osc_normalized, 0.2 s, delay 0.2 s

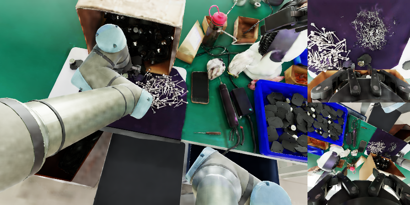R 373 -362 433, 48 -1 -88, -1 100 -2, 88. L 556 -4 55, 29 -11 -95, 35 94 0, 47. Camera 81 19 747, 42 -15 -90, -18 -98 8

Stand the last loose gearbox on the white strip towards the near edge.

[0.000, 0.000, 0.000, 0.000, 0.000, 0.000, -1.00, -0.002, 0.000, -0.026, 0.000, 0.000, 0.000, 0.01]
